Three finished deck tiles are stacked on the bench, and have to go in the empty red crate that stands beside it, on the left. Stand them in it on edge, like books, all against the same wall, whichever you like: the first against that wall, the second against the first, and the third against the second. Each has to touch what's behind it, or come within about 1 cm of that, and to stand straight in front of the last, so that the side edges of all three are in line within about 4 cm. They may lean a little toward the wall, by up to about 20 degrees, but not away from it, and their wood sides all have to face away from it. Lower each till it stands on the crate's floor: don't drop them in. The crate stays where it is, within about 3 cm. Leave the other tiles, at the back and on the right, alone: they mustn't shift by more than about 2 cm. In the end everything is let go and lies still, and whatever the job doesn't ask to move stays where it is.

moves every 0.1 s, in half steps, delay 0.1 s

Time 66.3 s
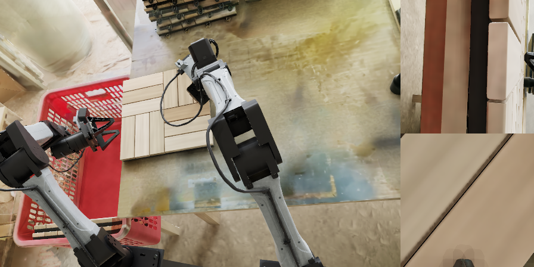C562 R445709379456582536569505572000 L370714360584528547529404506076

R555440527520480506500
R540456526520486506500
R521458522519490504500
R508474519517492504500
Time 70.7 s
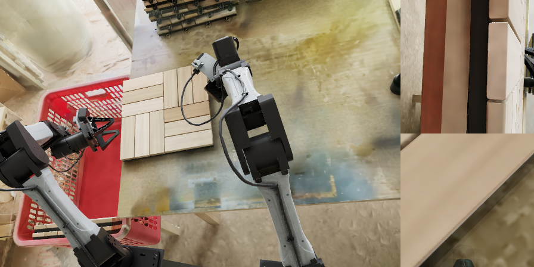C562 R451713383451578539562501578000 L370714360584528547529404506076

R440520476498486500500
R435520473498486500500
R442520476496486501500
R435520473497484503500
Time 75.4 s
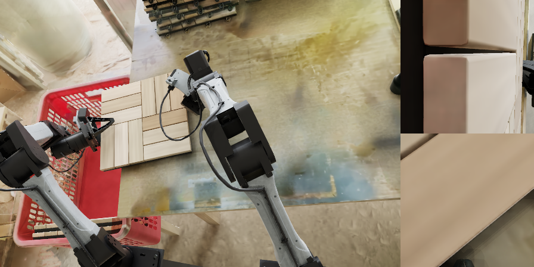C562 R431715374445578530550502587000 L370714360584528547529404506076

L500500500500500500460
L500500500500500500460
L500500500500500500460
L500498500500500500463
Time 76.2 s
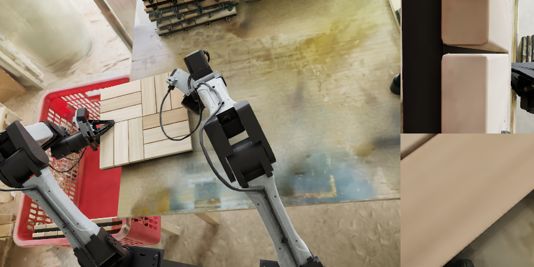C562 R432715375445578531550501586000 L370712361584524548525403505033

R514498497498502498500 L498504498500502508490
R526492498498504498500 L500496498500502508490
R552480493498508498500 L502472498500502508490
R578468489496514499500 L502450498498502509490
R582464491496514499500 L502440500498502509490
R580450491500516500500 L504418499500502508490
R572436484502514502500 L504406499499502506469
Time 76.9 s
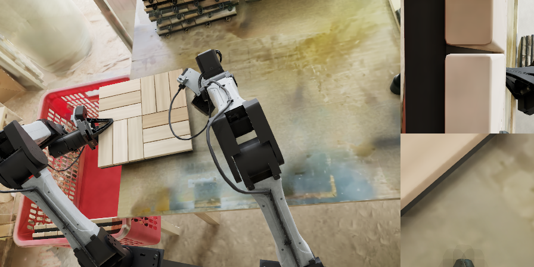C562 R442715373449580531556503583000 L370708361584525548526404506031

R569422477505512503500 L503396497499502504471
R545424492509508504500 L500418498499502504473
R546420494511510506500 L493414495499498506475
R548422488511510504500 L488406490501494504476
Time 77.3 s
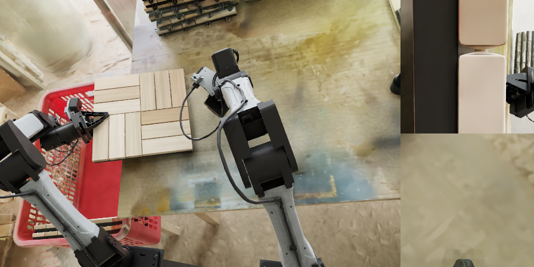C562 R454710368452581533562505579000 L371698361584528546529404506025

R562420476511512504500 L483384485500490502476
R547424492513510503500 L485396487500490498490
R550422493513510505500 L473390481501480494490
R551426489513510505500 L462380477502472489490
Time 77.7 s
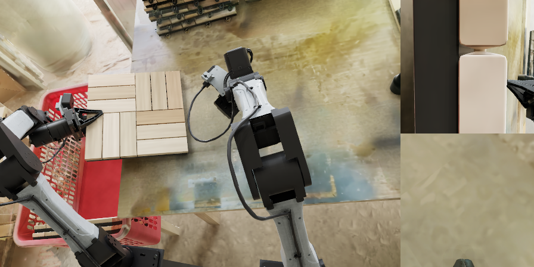C562 R463704364454581537566504575000 L369692359581537546538408507025

R560430477511512504500 L457370472504466489490
R557428481513512503500 L448364468504458489490
R545430488513510505500 L446366467505454487490
R531440491513506503500 L454374469506458482490
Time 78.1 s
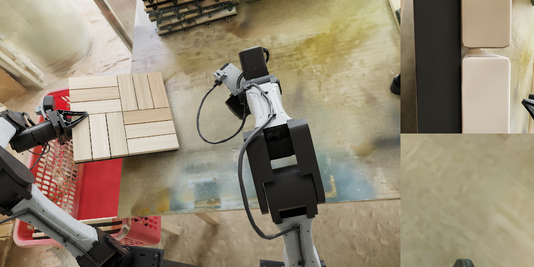C562 R472699359457580541572503570000 L359683354568546557545412517024

R520454496509504504500 L456374468511456483490
R510460500509502504500 L458372468513456485490
R504464501509500504500 L478380476517466482490
R500464502509500504500 L475380477519464486490
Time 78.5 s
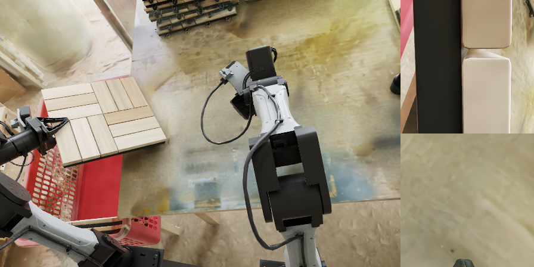C562 R475698358458580542573503568000 L349677346550555567544417535024

R501460504509500504500 L475382477522462489490
R499458506511500504500 L473380471525456491490
R499458506511500504500 L467374472526454498490
R499464506509498504500 L467376479529456502490
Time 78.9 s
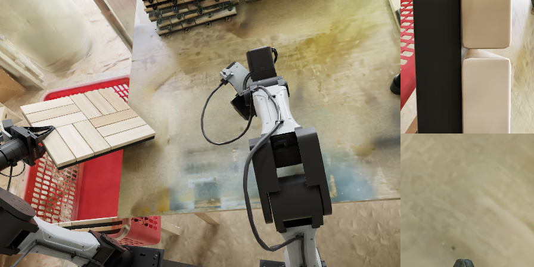C562 R475696358458580542573502568000 L343675340533562572537422550024

R499478504507498503500 L468376486532458505490
R498494502 L471382490532460507490
R496500501 L472384492533460509490
R497500503 L470386492531460512490
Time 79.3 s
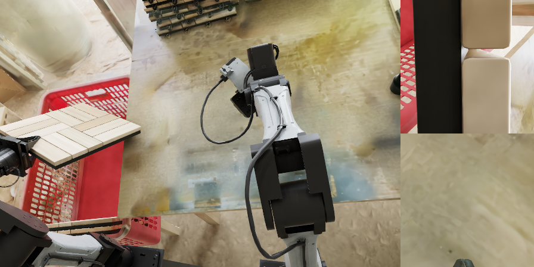C562 R475693359457578545573501568000 L336672332509568572524428565024

L466386493532458516490
L464386495533458520490
L465388499533462521490
L467388509536472523490
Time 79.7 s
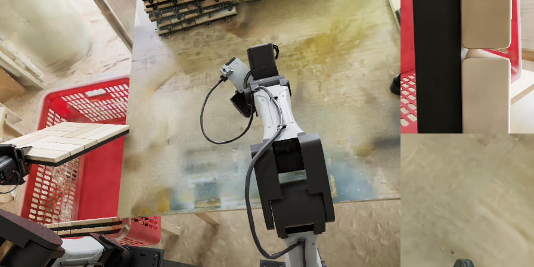C562 R475693359456578545573501569000 L332672324489575566506435575024

L469388517538478525490
L472390522538484526490
L473392524539486528490
L473390528539490528490
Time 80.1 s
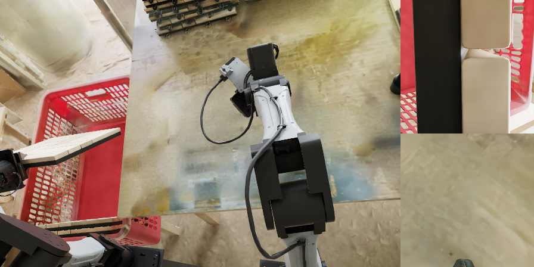C562 R475692359456578545573501569000 L329672318477578557493440579024

L475386534541494530490
L473384536543494530490
L475386536542494532490
L475386538542496532490
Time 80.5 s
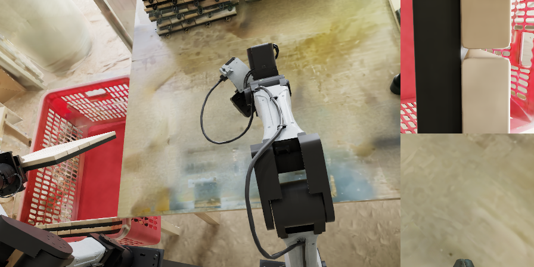C562 R475692359456578545573501569000 L328673315471580553486442580024

L476384542544500532490
L478382548546504531490
L480382551546508531490
L481382553546508531490
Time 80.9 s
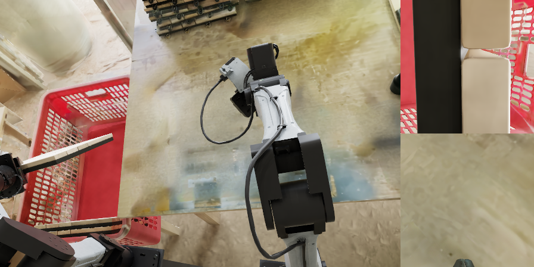C562 R475692359456578545573501569000 L327673314469581550483444581024

L481382553546510531490
L481382553546510531490
L481386553546510531490
L479396554543512528490
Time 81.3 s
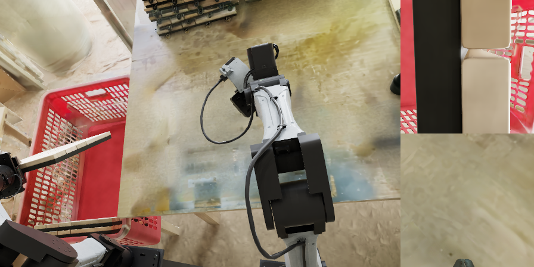C562 R475692359456578545573501569000 L327670314466579552484441579024

L478414552536512525490
L477432546529510520490
L477446536522508518490
L479456527518504517490
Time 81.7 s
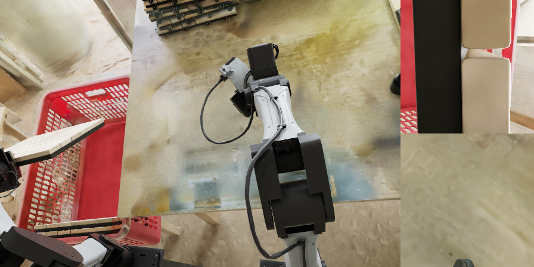C562 R475692359456578545573501569000 L327664318464571561489432573024

L480466521513502514490
L481474514509500512490
L485482507506500509490
L489490504504500507490
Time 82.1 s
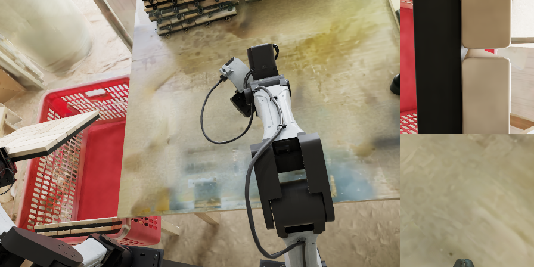C562 R475693359456578545573501569000 L325660320462565565494428569024

L492496502
L496500501
hold
hold
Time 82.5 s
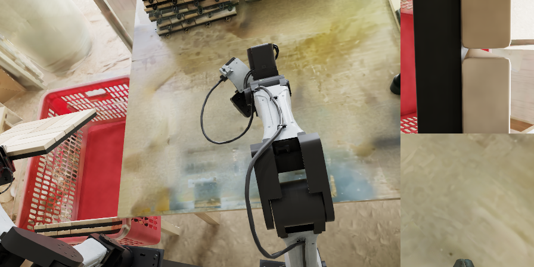C562 R475693359456578545573501569000 L325659321461564566495427568024

L497514497494500501490
L497530495490500500490
L497560488482500500490
L496588482475498499490
L498602480471498496490
L498620474464496493490
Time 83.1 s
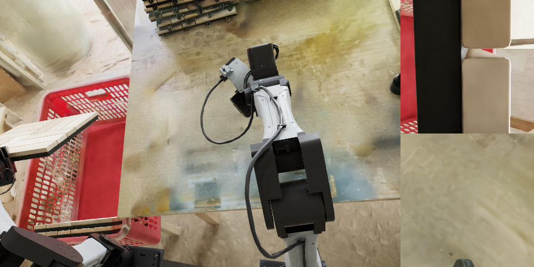C562 R475693359456578545573501569000 L325662320461566565498429570024

L498624470462496494490
L499626465460496496490
L498600470469496499490
L499600467467496499490
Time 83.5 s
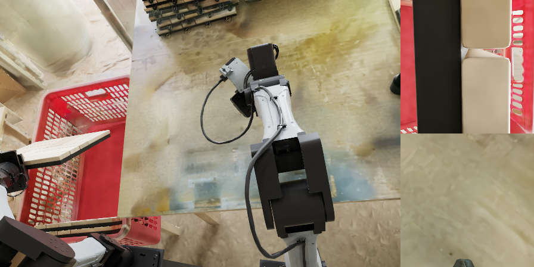C562 R475693359456578545573501569000 L325676318464575555496439579024

L499602465465496499490
L500616463463496500490
L504602462467496497490
L508608453462496496490
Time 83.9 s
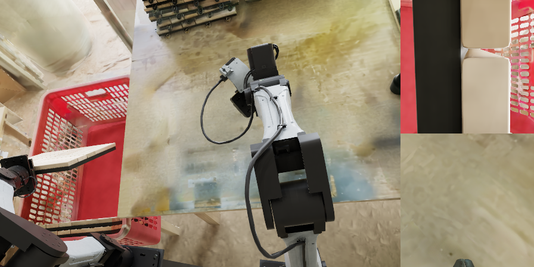C562 R475693359456578545573501569000 L324688317463580548497448585024

L510612451460496496490
L509622449456496497490
L512606450460494496490
L514610444458494495490
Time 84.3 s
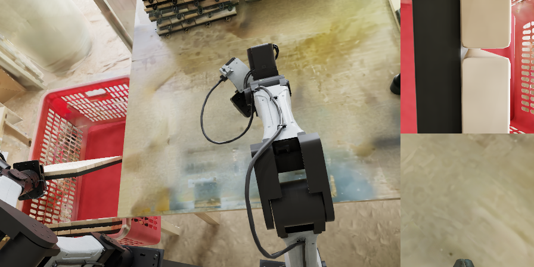C562 R475693359456578545573501569000 L323699316463584539497457590024

L515612437456494495490
L515624435454496496490
L519606435458496495490
L523608427458496493490
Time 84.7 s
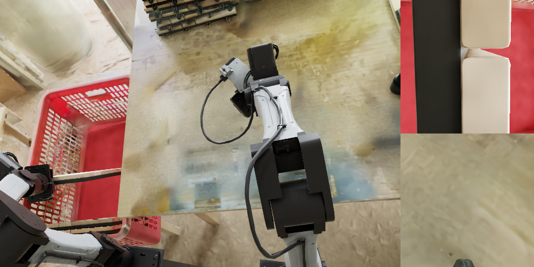C562 R475693359456578545573501569000 L322710314463587532497465594024

L525610425460496494490
L524624423460496494490
L528606422462494494490
L531606416464494493490
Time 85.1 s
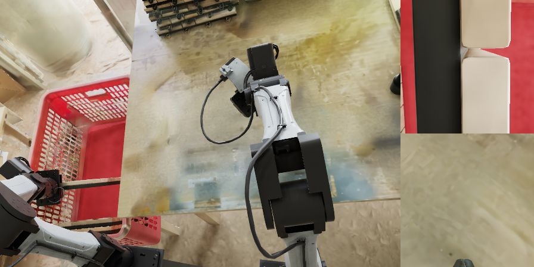C562 R475693359456578545573501569000 L322720313463589529498469595024

L530604414466494493490
L529604418468496495490
L530602414468494493490
L534592413470494492490
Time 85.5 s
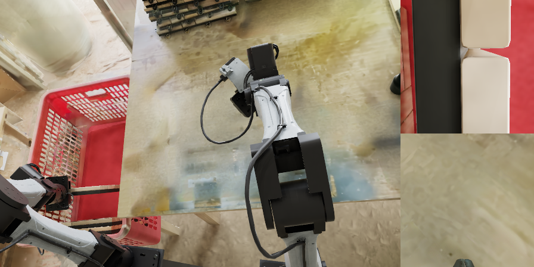C562 R475693359456578545573501569000 L322730311463589527498471596024

L535580417470494492490
L536566421472496492490
L541562424471496490490
L543562425471496490490
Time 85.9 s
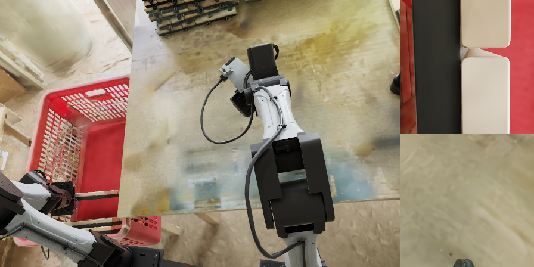C562 R475693359456578545573501569000 L320736309461588526499471596024

L547566422469494488490
L552568419468494484490
L554564417466494485490
L554562417468494484490
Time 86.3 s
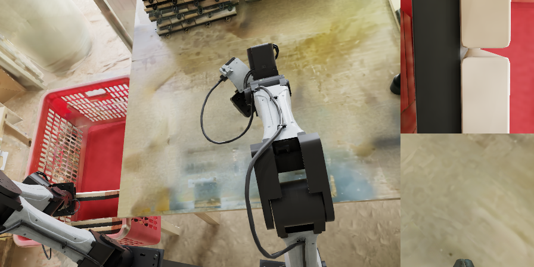C562 R475693359456578545573501569000 L320739309460587527499470595024

L554562419468494484490
L553558421468494484490
L555554421468494484490
L555550421468494484490
